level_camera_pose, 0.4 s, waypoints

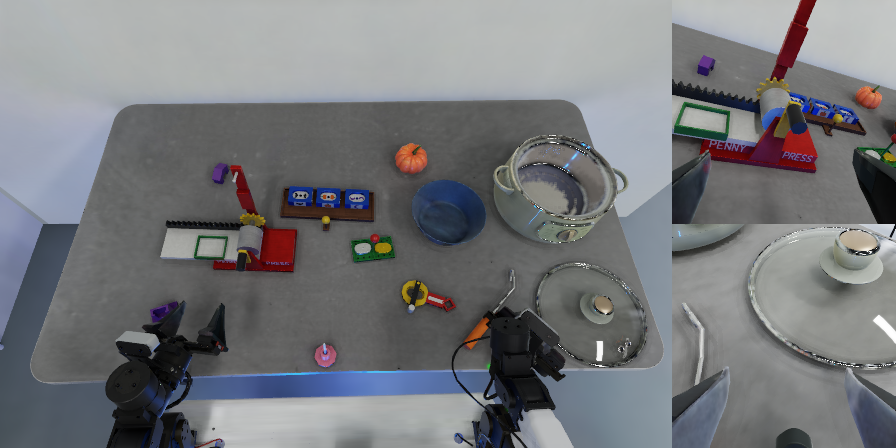R 407 851 207, 61 57 55, 67 0 -74, 69. L -250 751 219, 26 23 94, 91 -37 -17, 88. Camera 914, 0 88 47, 100 0 0
R602713302561557555567500426069 L437688305526523594591463483088

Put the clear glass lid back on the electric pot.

R613710305559559555568500427070
